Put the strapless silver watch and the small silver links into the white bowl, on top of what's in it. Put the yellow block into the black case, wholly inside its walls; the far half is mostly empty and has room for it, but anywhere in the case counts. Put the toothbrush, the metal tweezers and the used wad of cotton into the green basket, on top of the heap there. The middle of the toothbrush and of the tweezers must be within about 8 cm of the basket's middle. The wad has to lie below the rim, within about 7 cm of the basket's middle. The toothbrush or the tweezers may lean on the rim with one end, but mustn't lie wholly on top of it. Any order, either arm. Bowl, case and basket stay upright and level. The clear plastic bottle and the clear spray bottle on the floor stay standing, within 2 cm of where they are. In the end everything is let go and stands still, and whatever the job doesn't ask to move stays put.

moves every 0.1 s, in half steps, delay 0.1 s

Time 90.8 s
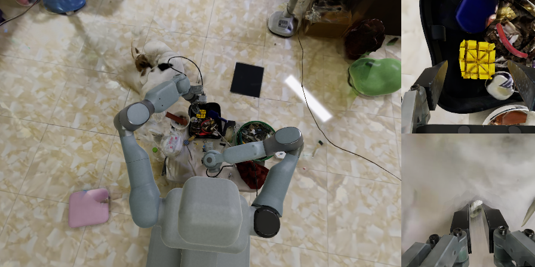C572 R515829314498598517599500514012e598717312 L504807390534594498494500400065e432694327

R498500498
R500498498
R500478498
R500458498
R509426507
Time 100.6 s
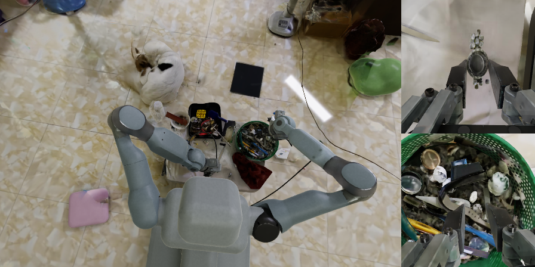C572 R599804348503599517599500483025e636687265 L520810296532595498497498400023e430682322

Re487476508 L465480571501472506490
R504498499 L465486571501470504490
L465492569501470504490
L465498569501470504490e493470481
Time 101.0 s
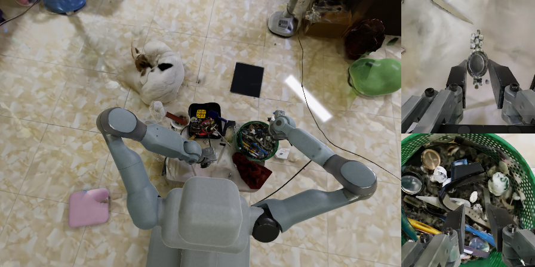C572 R599804348503598517599500483025e634684266 L513807308529596503518498402023e425674317

Re489480507 L465500571501468504490e502468482
Re487476510 L461500574503470506490
R504500499 L461500574502470504490
L463500571502470502490
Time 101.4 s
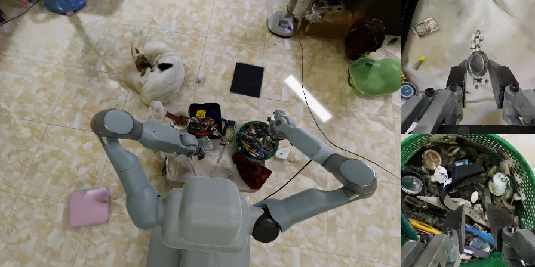C572 R599804348502598517599500483025e633681267 L506807321525596509538498408023e423670314

L463500571502468502490e493488489
Re489482507 L463498569502468502490e499486490
R479500491e482476514 L461498572504470501490
R459498481500504498500 L463500571504470501490
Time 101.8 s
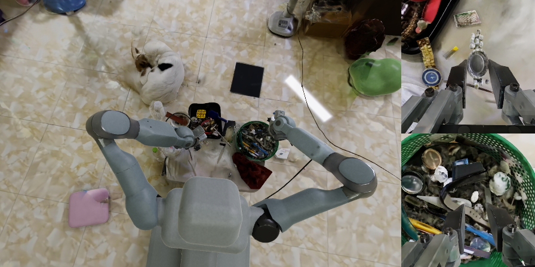C572 R598804348502598517599501483025e631680268 L499807334522596515558499418023e420668312

R440500473498506498500 L461500570504470501490
R434502472498506500500 L463498569504470499490
R430500475500504500500 L463500569502468498490
R432502471500504500500 L463500571504468499490
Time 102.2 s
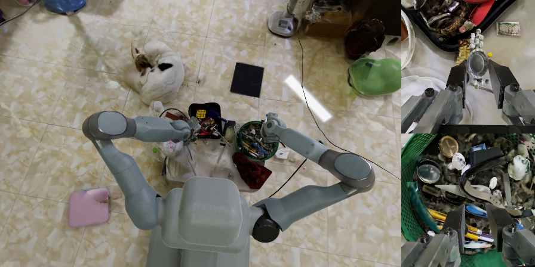C572 R587803344504598517597500477025e628677272 L492806348518596521574501433023e418669311

R430502473500504500500e500522518 L461502570504470499490
R432502471498504500500e530572510 L462502567504470498490
R426502471498506502500 L461502570504468498490
R424502474501506504500 L460502568506470497490
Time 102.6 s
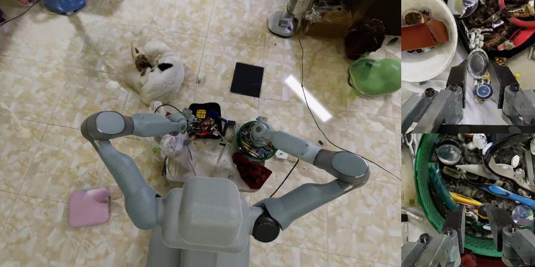C572 R575803339507598517596498473025e629683275 L484806361514595527587501451023e416671311

R424502474501504504500 L462514565506472497490
R428500471499506504500e503580526 L463528559504472498490
R428502471499506504500e496574533 L477550537502482498490e489554522
R428502473498506502500 L488566520502492500490e489564526
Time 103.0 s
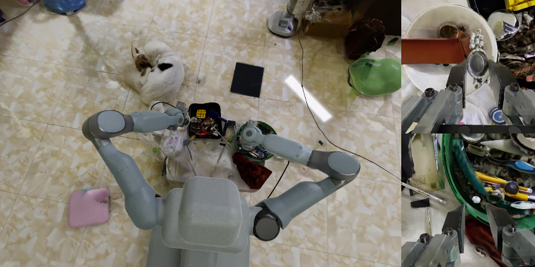C572 R562803334506598517595499468025e630698280 L478810373511594532595500468023e415676313

R428508473500504500500 L498562502
R428514475500504502500 L500548500
R440526473498504502500 L500524502500500500514
R447536477498504500500 L500510500498500500508
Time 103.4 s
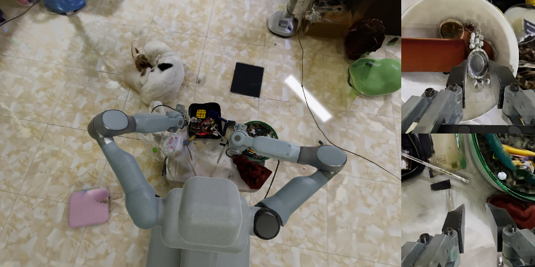C572 R548806330506598516593500463025e625706289 L476820374510594533596500471023e414685317

R455548480e469548538 L502500502500500500506
R462556485500502500500e472554532
R470560484 L502478500
R476554489 L502462498e478490485
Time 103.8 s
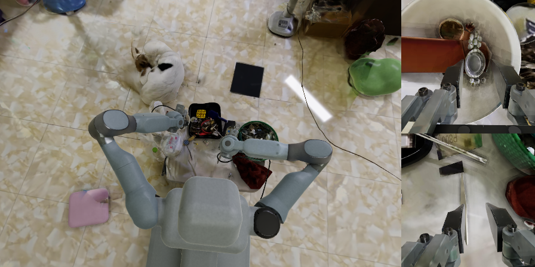C572 R540815326507598516592500461025e619713297 L476820374510594533596500471030e414685317

R487542490 L502462502e478492483
R491526495 L504468501
R494518497500502500500 L502470500
R496514499 L500470502
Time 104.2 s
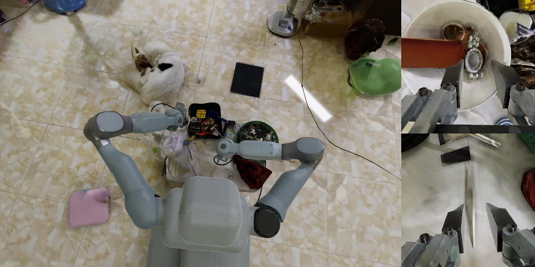C572 R536822325507598516592500461025e616717300 L476814374510594533596500471030e411683314

R498512496 L502476500
R498510498 L502480502e487502492
R498510498 L502484502e485506492
R498510500 L502486500
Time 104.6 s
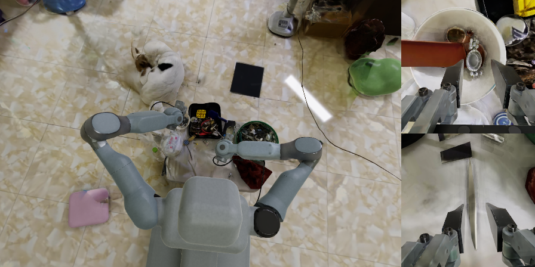C572 R536824325507598516592500460025e615719301 L476809375510594533596500471030e409681312

R498510498 L502486498
R498508498 L500486500
R498504500 L500490502
hold
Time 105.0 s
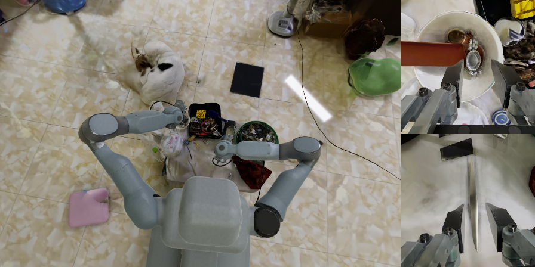C572 R535825324507598516592500460025e614720301 L476807374510594533596500471030e408681311

hold
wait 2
R500512500
R498522500
R500522498
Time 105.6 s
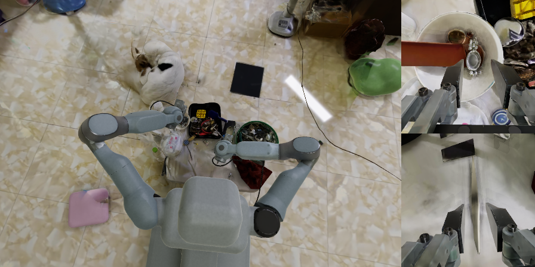C572 R535827325506598516592501460025e614720301 L476806374510594533596500471030e408681311

R502518498
R502510500500502500475
R502504500500502500475
R500500500500500500485e495490505
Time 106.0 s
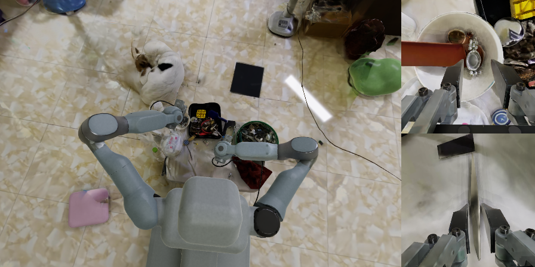C572 R535829325507598516592500460012e613722302 L476806374510594533596500471030e408681311

R500500500500500500493e495490505
R502498500500500498493
R502498500500500498493
R502478500
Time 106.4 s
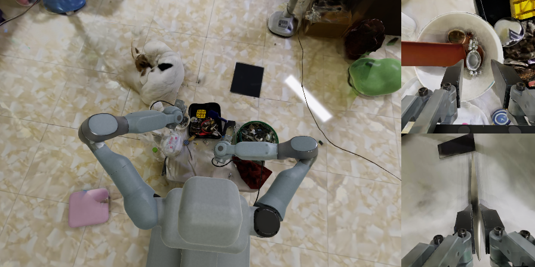C572 R535829324507598516592500460008e613720302 L476806374510594533596500471030e408681311

R502458500
R513426506
R528406511
R520436512
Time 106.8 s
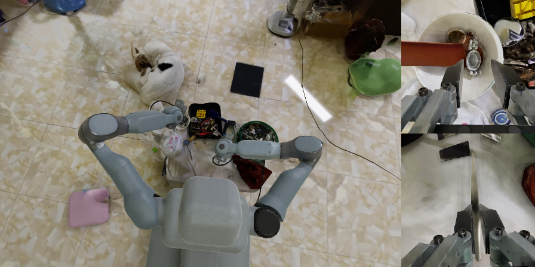C572 R537820324508599515592499460008e614716301 L476806374510594533596500471030e408681311

R503474508e513496488
Re505508495
hold
hold
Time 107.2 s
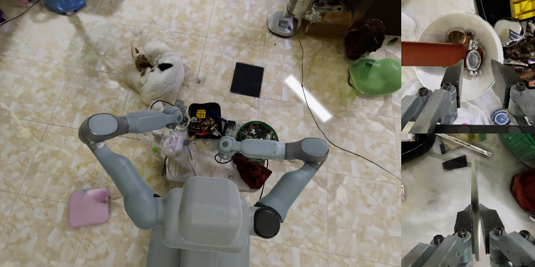C572 R538814326507598516592500460008e618713298 L476806374510594533596500471030e408680311

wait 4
R517486504498486500493 L518502480498502500495
R531470508496472501493 L533502461496502501495
R542462517498466500493 L548500449496504499500
R541462517498464502493 L548500447e503512508
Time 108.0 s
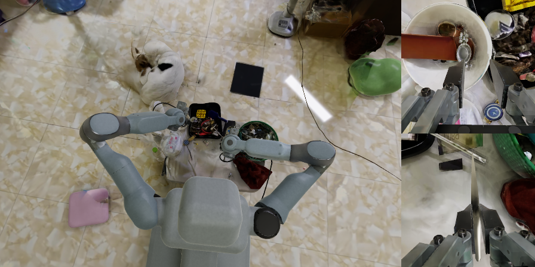C572 R542811326505599515596499473008e622711293 L480806370510594531595499470027e409680312

R542470517498464502493 L547500445496504501500e501518510
R544476516500464500493 L551504441494506499500
R544484514500466500493 L551502443496506499500
R544488516498466500493 L549502441
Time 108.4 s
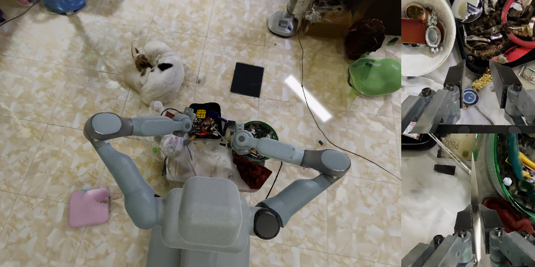C572 R551805329500599514600500501008e630706283 L490806359511595529595499468026e411682314

R546492516498464500493 L549502443496504499500e508526515
R547494518500464500493 L549502443496506499500e504536518
R544498514500466500493e476354485 L549504443496504497500
R552498515500466498493 L551502441496504499500
